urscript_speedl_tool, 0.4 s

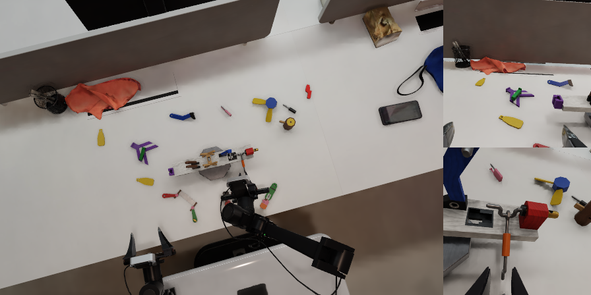R 79 1252 101, -2 48 88, 95 -27 17, 19. L -249 1179 -97, -21 2 98, 98 -5 21, 88. Camera 1353, 0 99 16, 100 0 0

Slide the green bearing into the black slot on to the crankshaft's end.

speedl(in_tool([0.003, 0.112, 0.023, 0.72, -0.17, 0.30]), a=5) # right
rq_move(198) # right
speedl(in_tool([0.026, 0.019, 0.071, -0.19, -0.77, 0.39]), a=5) # left
rq_move(63) # left
